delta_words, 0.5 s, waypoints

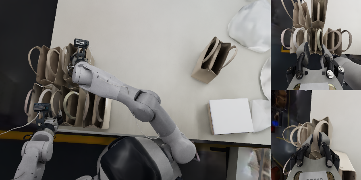R -316 1145 458, -33 64 69, 89 45 1, 16. L -387 1083 140, 1 67 74, 100 0 -1, 41. Camera 1510, 0 97 22, 100 0 0

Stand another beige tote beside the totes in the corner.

R left 4 down 1 near 2 tipaway 1 close 16 L right 0 open 1
